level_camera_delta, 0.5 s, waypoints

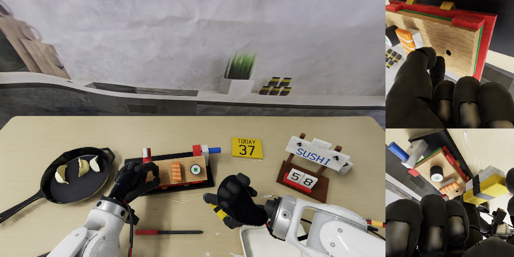R 64 506 220, -30 95 10, 62 27 -74, 47, tips -51 -132 189, -35 -193 191, -26 -129 97, -21 -133 86, 2 -125 79. L -100 525 323, 82 43 36, -35 -11 93, 0, tips -21 144 195, -7 145 184, -20 121 110, -9 124 99, 0 121 84. Camera 615, -1 72 70, 100 1 0

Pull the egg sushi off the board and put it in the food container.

R614520449489467475453t499500500i500500500 L501498500500500500500t499501500i500501501
